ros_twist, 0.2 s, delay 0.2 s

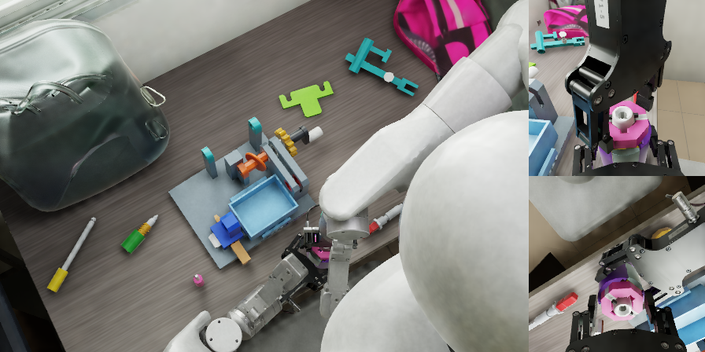R 214 -29 83, 1 1 -100, 51 86 1, 57. L 216 -24 41, 21 -94 -28, -97 -22 0, 60. Camera 52 198 1220, 27 -16 -95, -51 -86 0

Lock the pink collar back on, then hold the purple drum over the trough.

right_twist: {linear: {x: -0.005, y: -0.055, z: 0.017}, angular: {x: -0.10, y: 0.18, z: 0.69}}
right_gripper: {position: 0.057}
left_twist: {linear: {x: 0.000, y: 0.000, z: 0.000}, angular: {x: 0.00, y: 0.00, z: 0.00}}
left_gripper: {position: 0.019}
